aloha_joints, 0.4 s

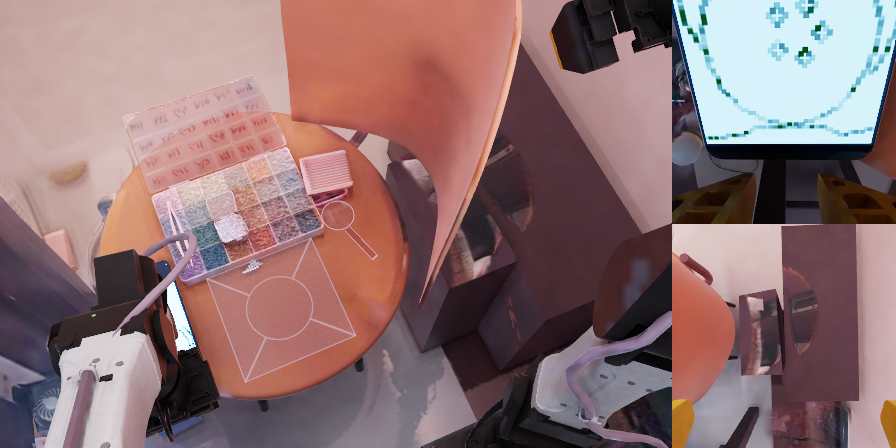R joints -41 91 109 -88 -17 -35, 274 -353 301, 45 1 -89, -3 -100 -3, 94. L joints -7 78 36 -49 0 -8, 182 156 19, -1 0 -100, 1 -100 0, 31. Camera -24 55 785, 41 -17 -90, -39 -92 0
[-0.130, 1.360, 0.620, -0.848, 0.007, -0.137, 0.33, -0.711, 1.584, 1.902, -1.530, -0.301, -0.618, 1.00]

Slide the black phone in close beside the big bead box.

[-0.122, 1.469, 0.712, -0.830, 0.008, -0.128, 0.32, -0.711, 1.584, 1.902, -1.530, -0.301, -0.618, 1.00]
